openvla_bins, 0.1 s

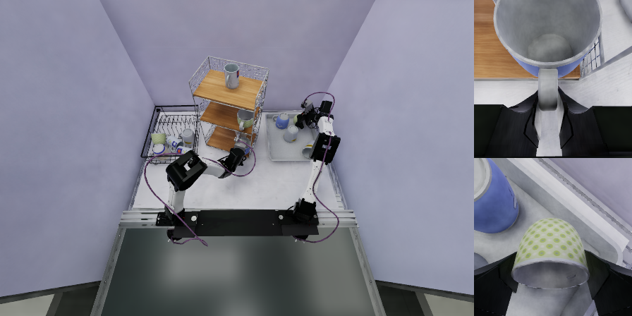R 432 -257 1182, -45 -32 83, 77 -62 18, 83. L 21 -14 1059, 32 -49 81, 94 30 -18, 15. Camera 956, -1 -50 -87

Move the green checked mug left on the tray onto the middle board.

128 128 128 128 128 128 116 129 127 128 128 129 128 78
